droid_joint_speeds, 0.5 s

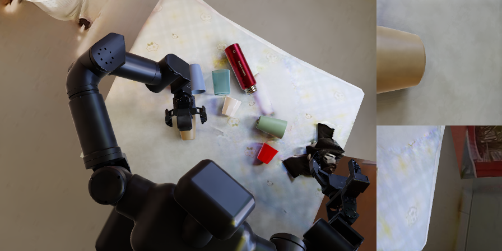R joints 23 -14 -33 -154 -9 74 39, 367 -335 210, 78 22 -59, 25 -97 -3, 82. L joints 87 135 42 -105 9 -13 -44, 237 142 21, -39 -27 -88, -53 85 -3, 79. Camera 160 101 1366, 6 3 -100, 45 -89 0

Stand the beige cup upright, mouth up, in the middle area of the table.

[0.00, 0.00, 0.00, 0.00, 0.00, 0.00, 0.00, 0.01, 0.00, 0.01, 0.00, 0.01, -0.01, -0.01, 0.00, 0.73]
